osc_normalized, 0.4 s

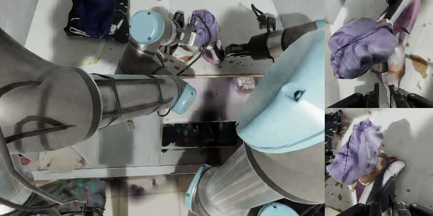R 538 -245 446, 46 51 -73, 27 -86 -43, 17. L 618 -94 455, 61 -37 -70, -64 29 -71, 18. Camera 14 13 1047, 47 -5 -88, -5 -100 3

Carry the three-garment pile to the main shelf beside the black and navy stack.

[0.000, 0.000, 0.000, 0.000, 0.000, 0.000, 0.55, -0.001, 0.001, -0.002, 0.000, 0.000, 0.000, 0.56]
